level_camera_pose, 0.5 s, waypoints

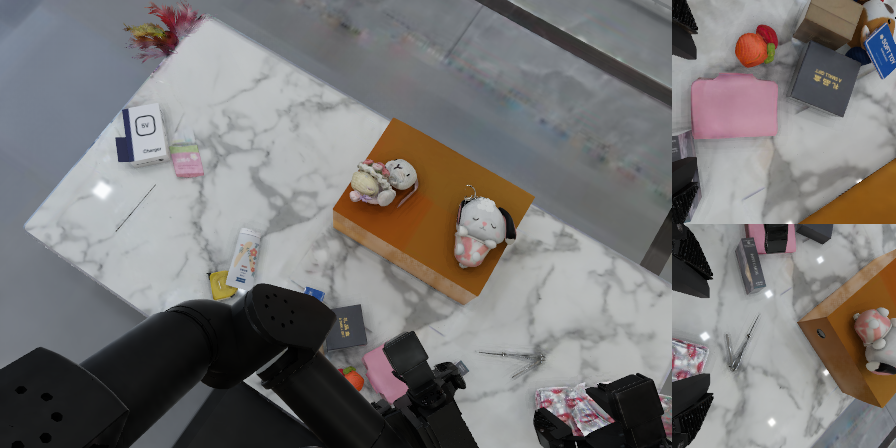R 336 921 3, -19 87 46, 93 1 36, 68. L 114 1047 25, -14 96 25, 87 0 49, 82. Camera 1122, 0 96 28, 100 0 0
R584730251481587546593501536068 L529762256486596525587500549082

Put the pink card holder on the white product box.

L525777260486596525587500549082
